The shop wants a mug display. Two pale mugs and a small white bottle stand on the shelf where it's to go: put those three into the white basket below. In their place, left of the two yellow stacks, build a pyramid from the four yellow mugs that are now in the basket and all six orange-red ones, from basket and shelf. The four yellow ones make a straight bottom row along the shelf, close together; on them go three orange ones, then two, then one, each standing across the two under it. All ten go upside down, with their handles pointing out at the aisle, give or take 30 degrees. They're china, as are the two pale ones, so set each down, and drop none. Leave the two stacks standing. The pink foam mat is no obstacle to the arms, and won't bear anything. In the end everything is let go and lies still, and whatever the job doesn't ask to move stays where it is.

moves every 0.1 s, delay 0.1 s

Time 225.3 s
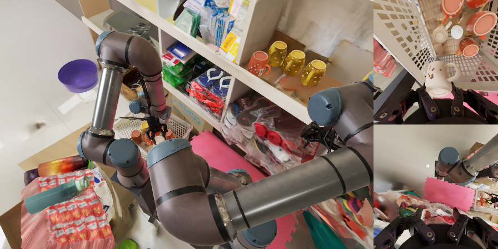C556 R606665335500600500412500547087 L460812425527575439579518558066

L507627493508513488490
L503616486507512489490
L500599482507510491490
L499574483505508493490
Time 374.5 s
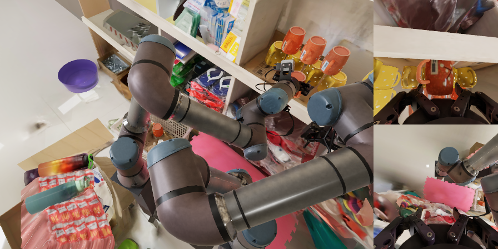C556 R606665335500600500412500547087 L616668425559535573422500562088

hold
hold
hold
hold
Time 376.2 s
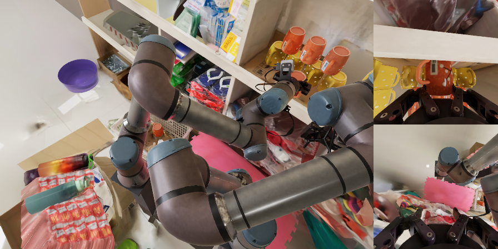C556 R606665335500600500412500547087 L615668426558534574421500562065

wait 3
L501490499499503500490
L503479499498505500490
L506464498495511499490
L508450499492516499490
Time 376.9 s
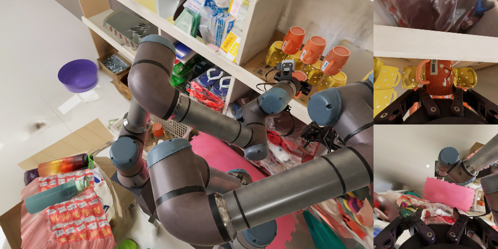C556 R606665335500600500412500547087 L616667425559535572423500563065

L511442498489521498490
L512437498488525498490
L514433500487526497490
L515430502486527496490
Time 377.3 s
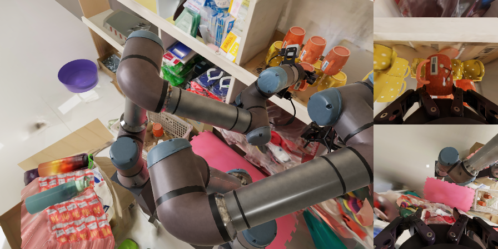C556 R606665335500600500412500547087 L619657425568539562431505573065

L519428507488527494490
L521426511489527492490
L516442510492520493490
L511460508495514494490
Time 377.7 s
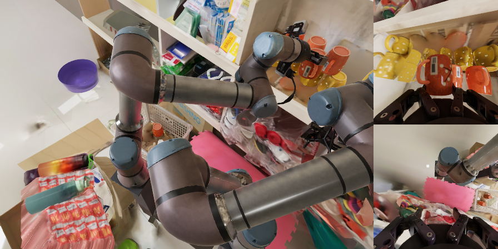C556 R606665335500600500412500547087 L624639426583542537452518586065

L506477505497508497490
L502488503499504498490
L501494502
L500497502
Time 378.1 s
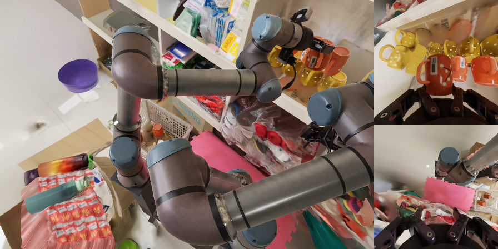C556 R606665335500600500412500547087 L626632427587540529461522589065

L500498501
hold
hold
hold
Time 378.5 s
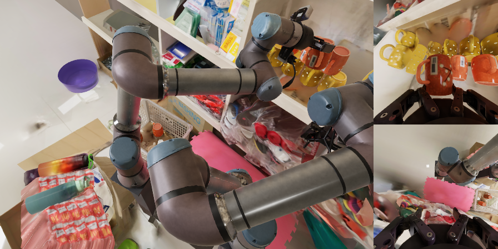C556 R606665335500600500412500547087 L626631428587540528461522590065

hold
L504489502501503496490
L510465508505511488490
L513440513510518480490
L511433514512520478490
L507446511511516482490
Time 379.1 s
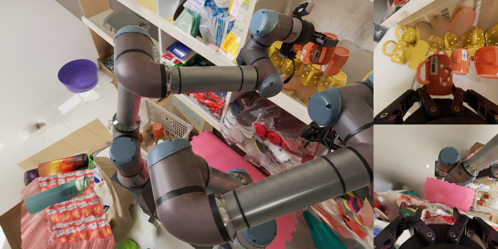C556 R606665335500600500412500547087 L628624429592532523470522593065

L503464507508510488490
L501481504505505493490
L500491502502503497490
L500496501
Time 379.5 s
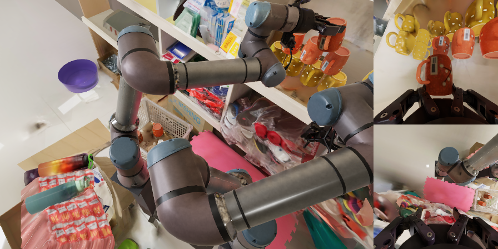C556 R606665335500600500412500547087 L629613431597519515482518597065

hold
hold
hold
hold
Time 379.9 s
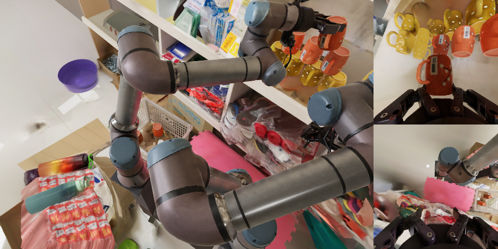C556 R606665335500600500412500547087 L629612432598518514483517597065

hold
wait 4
L506502502502501502490
L518507509505504506490
L533514518510508511490
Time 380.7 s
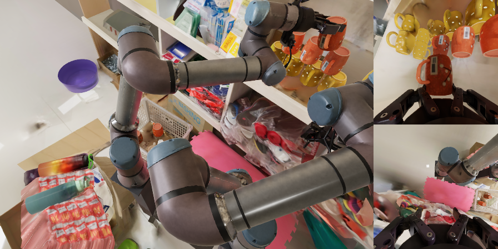C556 R606665335500600500412500547087 L630613432597518514483517597065

L543521526513512515490
L544525530514515516490
L537523527512513514490
L525517520508510510490
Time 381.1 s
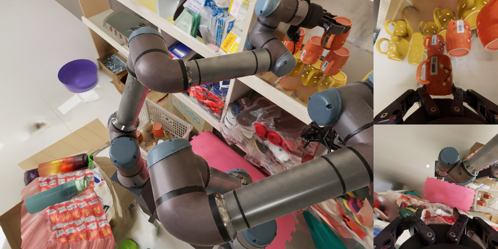C556 R606665335500600500412500547087 L638616436596527509489508599065

L515511513505506506490
L507506507503504503490
L503503504
L501501502
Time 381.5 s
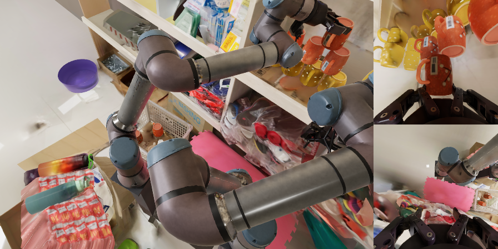C556 R606665335500600500412500547087 L643620441594534503496501600065

hold
hold
hold
hold
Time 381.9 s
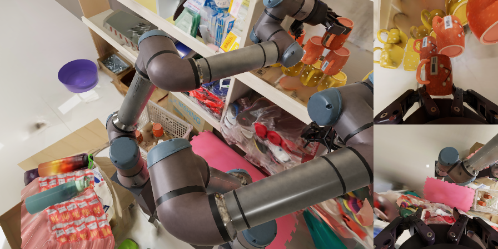C556 R606665335500600500412500547087 L644621441594535502498500600065

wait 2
L500500499
L500501499
L500502499
L500502499
L500502499
hold
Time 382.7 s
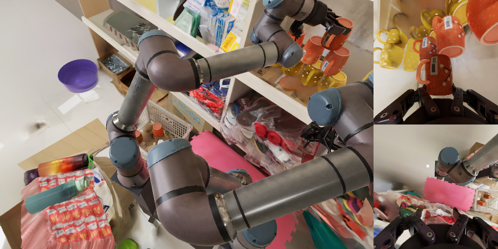C556 R606665335500600500412500547087 L644621441594535502498500600065

L499501499
hold
L499502499
L499502499
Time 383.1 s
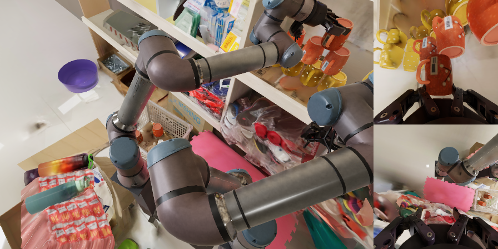C556 R606665335500600500412500547087 L644621441594534502498500600065

L500503500
L500500500
hold
hold
L500499500
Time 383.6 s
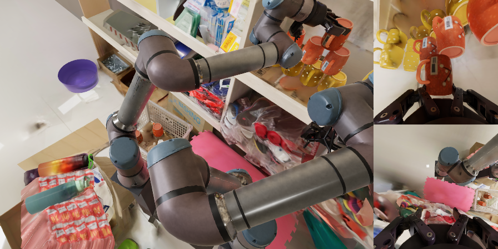C556 R606665335500600500412500547087 L644621441594534502498500600065

hold
hold
hold
hold
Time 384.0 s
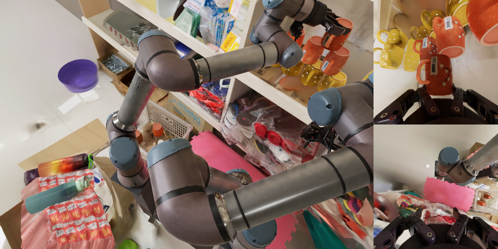C556 R606665335500600500412500547087 L644621441594535502498500600065

hold
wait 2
L501501500500500499518
L501500500500500499518
L500500500500500499518
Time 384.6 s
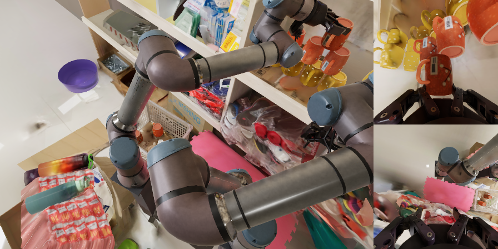C556 R606665335500600500412500547087 L644621441594535502498500600065

L500501500500500500518
L500501500500500500518
hold
hold
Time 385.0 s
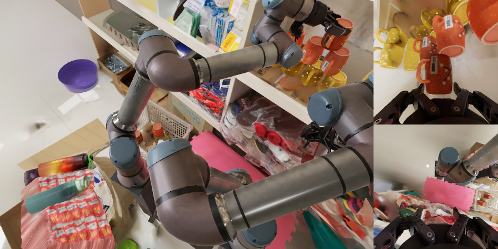C556 R606665335500600500412500547087 L644621441594534502498500600083

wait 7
L494493499503499497500
L489487498506498494500
L483482495510497488500
L479477492513496484500
L477477490514497480500
L477476488514499478500
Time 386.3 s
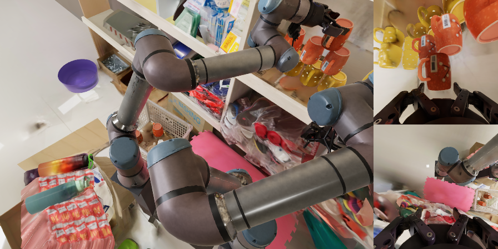C556 R606665335500600500412500547087 L641618440596526507495493600083

L482481490511500482500
L487487492507500487500
L492492495504500492500
L495495497502500496500
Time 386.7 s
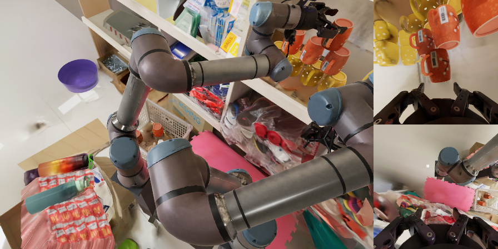C556 R606665335500600500412500547087 L637614438599511509493484598083

L497496498
L498497498
L499497499
L499498499
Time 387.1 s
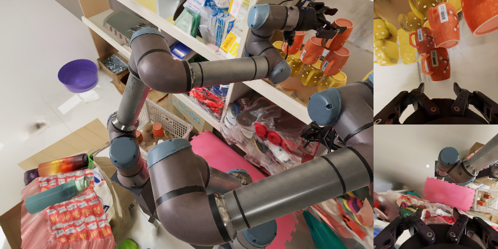C556 R606665335500600500412500547087 L636613438599508509492483598083

hold
hold
hold
hold
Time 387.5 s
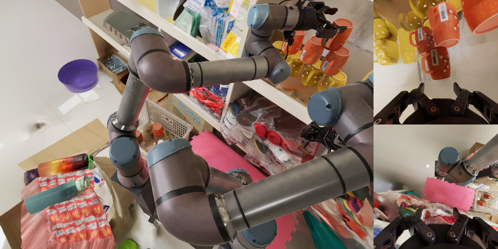C556 R606665335500600500412500547087 L635613437599508509492483598083

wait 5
L498502500
L492508500500500501500
L482518500501500503500
L468530499501500505500
L454543497502501507500
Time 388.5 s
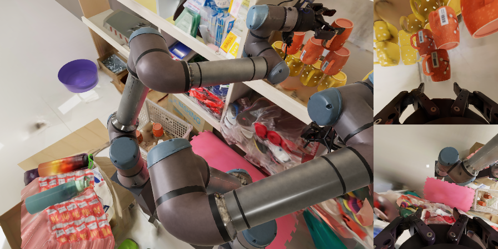C556 R606665335500600500412500547087 L635614437599509509492483598083

L440555495502501508500
L426567492503501510500
L413576488503502511500
L402584484503502512500
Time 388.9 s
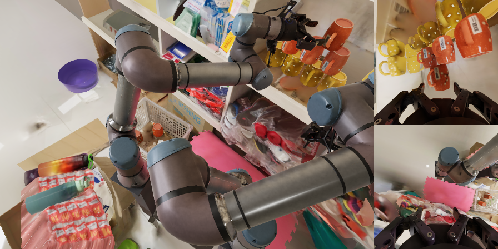C556 R606665335500600500412500547087 L621627436598516509494481598083

L421566486502501509500
L415570483501502509500
L409574479501502510500
L399582475501502510500
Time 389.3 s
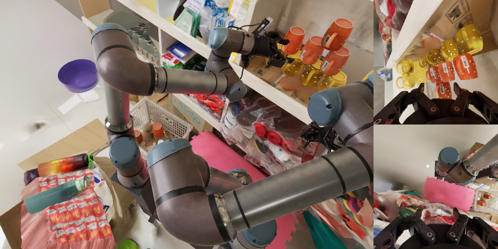C556 R606665335500600500412500547087 L600645432597524508498479598083

L418565479501502508500
L415567476501502508500
L415566475501502508500
L413567473501502508500
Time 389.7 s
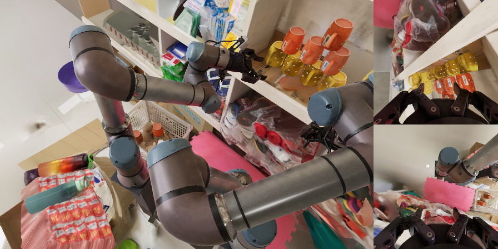C556 R606665335500600500412500547087 L579662426595532506501478598083

L417563473500502508500
L428555475500501507500
L445541481500501505500
L464527487500501503500
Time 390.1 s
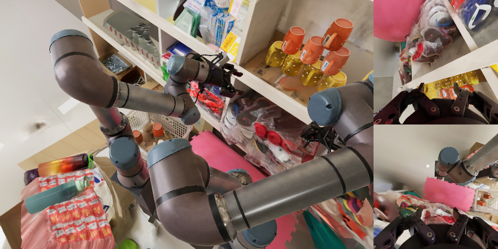C556 R606665335500600500412500547087 L559677420592538505504478598083

L479516492
L489508496
L494504498
L497502499
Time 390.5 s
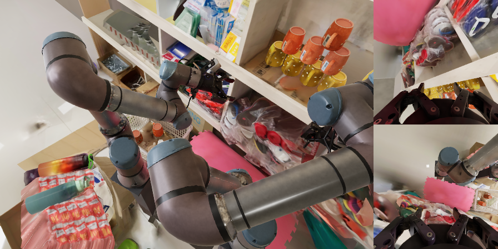C556 R606665335500600500412500547087 L553682417592540504505479598083

L498501500
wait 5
L499508506499498502500
L493531522496494506500
L481565545492487512500
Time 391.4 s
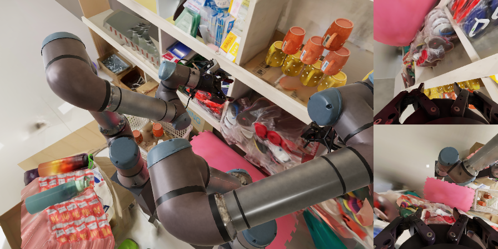C556 R606665335500600500412500547087 L552683418592540505505479598083

L462606570486480518500
L464593561488482516500
L442621573483477520500
L452593553487482515500
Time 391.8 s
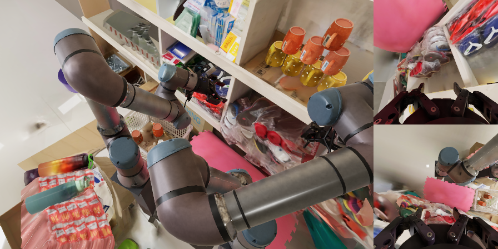C556 R606665335500600500412500547087 L545702431585551512494487599083

L426621561482476519500
L440594544486481514500
L411621547480475518500
L428593533484481514500
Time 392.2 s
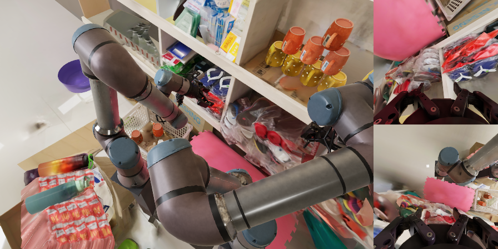C556 R606665335500600500412500547087 L531727445574564518478498597083

L400617530478475517500
L421590519483480513500
L398608511478475515500
L421581504483481511500
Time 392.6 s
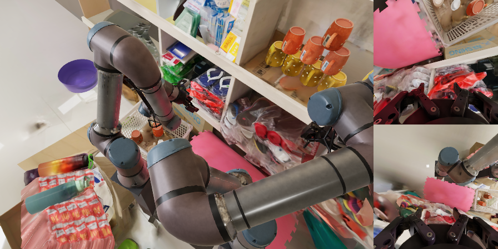C556 R606665335500600500412500547087 L510753452562576520460509591083

L404593495479477512500
L398594484478476512500
L418575484482480509500
L423568478483481509500
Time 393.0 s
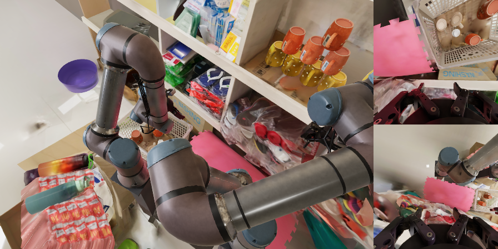C556 R606665335500600500412500547087 L488775452550585517442518580083

L441551479486486506500
L459535484490490505500
L474522489494494503500
L486512493497497502500
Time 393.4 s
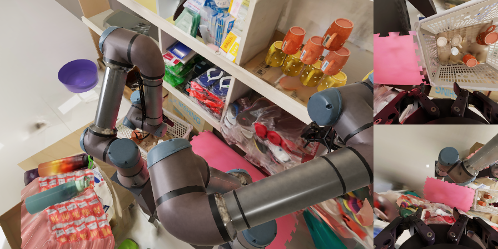C556 R606665335500600500412500547087 L473788447544589513431524569083

L493506496
L497503498
L498502499
hold
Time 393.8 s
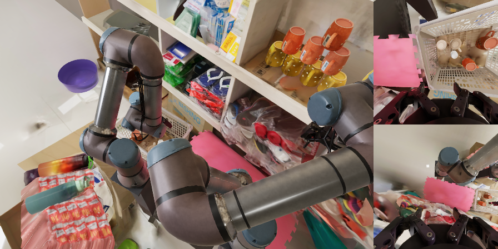C556 R606665335500600500412500547087 L470790446542590512430524567083

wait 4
L499507508499497501500
L494527526499491504500
L484557552498482508500
L472591576498473513500
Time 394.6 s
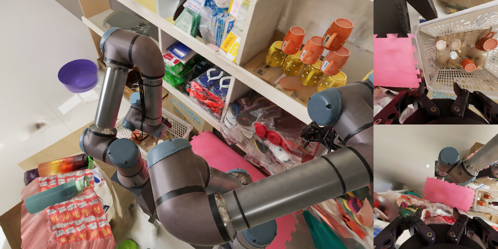C556 R606665335500600500412500547087 L469792448541591512428524565083

L474580566499477512500
L463601574499471514500
L453615573500468516500
L460594557500473513500
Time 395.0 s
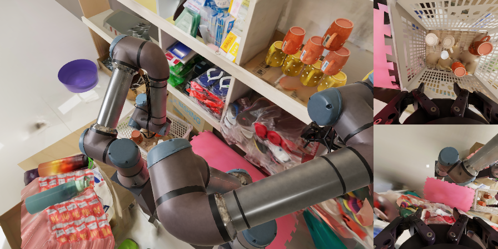C556 R606665335500600500412500547087 L462813465528594518414516548083

L453602554501471513500
L453595545502473512500
L458582535502477510500
L469559523502484508500
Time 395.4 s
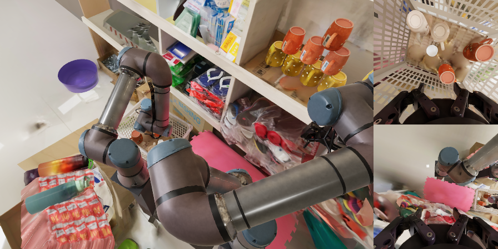C556 R606665335500600500412500547087 L453835477514596523404507528083

L480536513501490505500
L489519507500495503500
L495509503
L498504502
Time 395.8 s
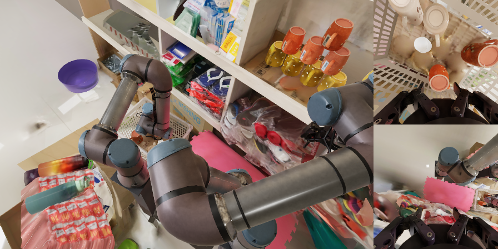C556 R606665335500600500412500547087 L446848483504597526401500515083

L499502501
hold
hold
hold
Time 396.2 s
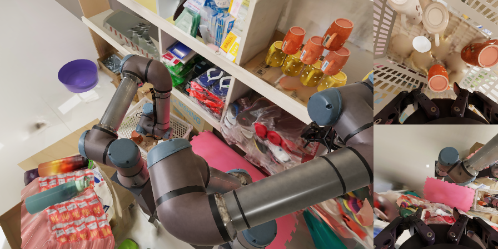C556 R606665335500600500412500547087 L445849483503597525401500514083

hold
L501507501
L501522504
L501529505
L501526504
L501519503
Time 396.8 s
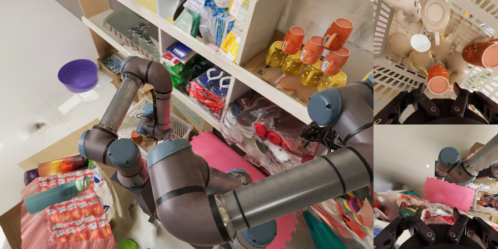C556 R606665335500600500412500547087 L445852484503597525401500514083

L501511502
L501505501
L501502501
hold
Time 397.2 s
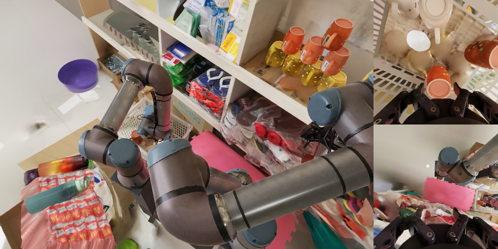C556 R606665335500600500412500547087 L445857484503597525401500514083

hold
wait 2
L500500500501500500460
L500500500501500500460
L500500500500500500460
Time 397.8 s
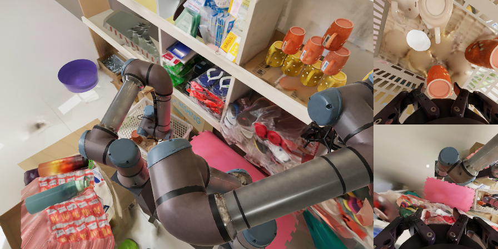C556 R606665335500600500412500547087 L445857484504597525401500515083

L499500499
L499500499500500500460
L499500499500500500460
L500492497499499500460
